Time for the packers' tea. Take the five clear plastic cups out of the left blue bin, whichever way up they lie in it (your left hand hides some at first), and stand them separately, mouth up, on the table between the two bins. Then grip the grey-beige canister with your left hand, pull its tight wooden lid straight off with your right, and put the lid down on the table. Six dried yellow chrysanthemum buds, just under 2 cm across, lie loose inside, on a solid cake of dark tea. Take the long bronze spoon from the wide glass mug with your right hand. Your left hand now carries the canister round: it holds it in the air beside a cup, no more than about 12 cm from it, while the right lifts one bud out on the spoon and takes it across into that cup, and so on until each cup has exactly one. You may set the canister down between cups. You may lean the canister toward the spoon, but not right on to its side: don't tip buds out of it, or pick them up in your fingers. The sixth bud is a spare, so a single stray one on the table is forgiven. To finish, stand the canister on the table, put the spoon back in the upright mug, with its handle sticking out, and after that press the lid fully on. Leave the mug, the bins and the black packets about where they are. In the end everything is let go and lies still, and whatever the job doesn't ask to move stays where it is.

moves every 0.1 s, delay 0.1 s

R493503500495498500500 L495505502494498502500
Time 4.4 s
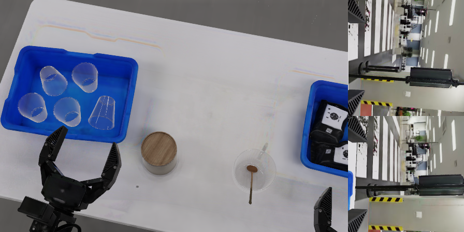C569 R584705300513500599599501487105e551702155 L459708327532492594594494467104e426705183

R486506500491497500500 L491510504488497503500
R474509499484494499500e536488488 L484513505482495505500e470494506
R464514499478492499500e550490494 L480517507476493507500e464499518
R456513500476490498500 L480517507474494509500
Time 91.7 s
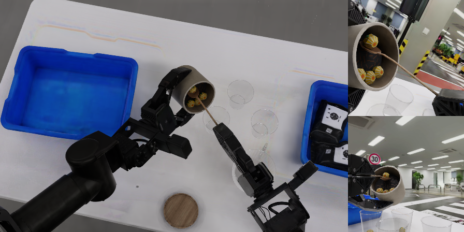C569 R522740337445493583497600506002e590707213 L511748370563517576528586458089e418708261

R504495497499500500499
R509493488497500499499
R513493483496501498499
R515496478496501497499
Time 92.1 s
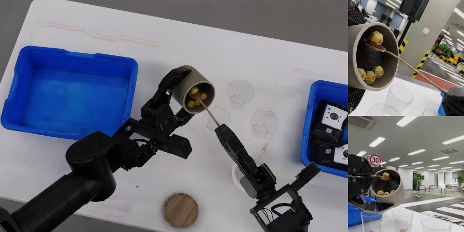C569 R524738335444495583497600504002e593706212 L512748370563517576528586458089e418708261

R514497476496500497499
R513499481497500498499
R510497486498500499499e507494484
R505498493e502498490
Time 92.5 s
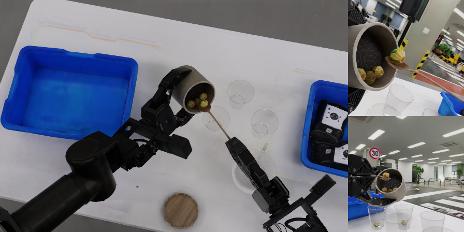C569 R529737327444501583501600499002e599702204 L512748370563517576528586458089e418708261

R503499497
hold
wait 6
R507505501498500499499
R513510502496500497499
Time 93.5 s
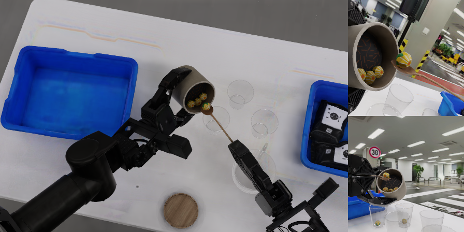C569 R530737326444502583501600498002e600701202 L512748370563517576528586458089e418708261

R520517506492501494499
R523520508489500493499
R514517510485500491499
R505514512482500489499
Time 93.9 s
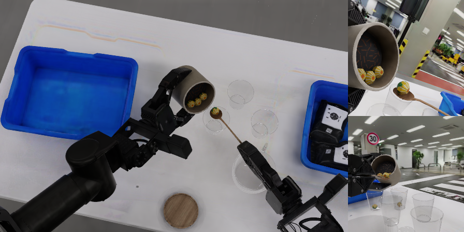C569 R537745328445519582510598484003e603699204 L512748370563517576528586458089e418708261

R494506512482500489499
R493506513482500488499
R490503513482499489499
R491500514482499489499
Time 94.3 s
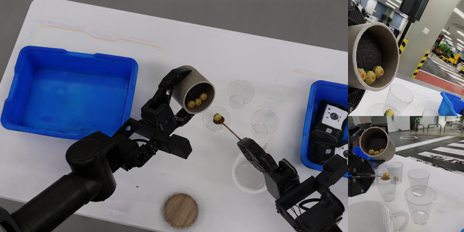C569 R537751332452551572528586458002e603697211 L512748370563517576528586458089e418708261

R491496515483500489499
R490494514483500489499e483505538
R490492514484499490499
R491491516486500491499
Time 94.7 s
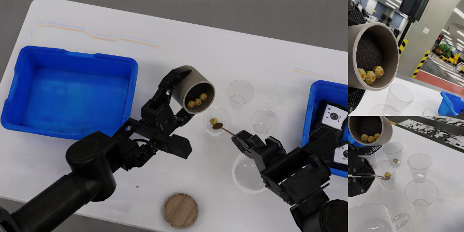C569 R534752335463575554542566437003e598698224 L512748370563517576528586458089e418708261

R494492514490500493499
R493494510493500496499
R498498505496500498499
R498498503
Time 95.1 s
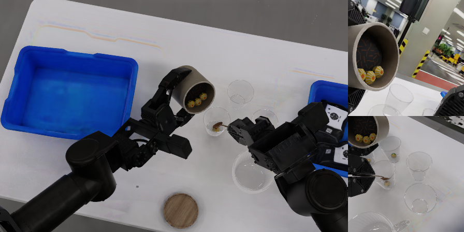C569 R532750339471585544547553429002e593698235 L512748370563517576528586458089e418708261

R502493496501500500499 L503499504
R504485491503500502499 L507499509
R511472487506500504499 L514496517
R516463485508500505499 L518495523
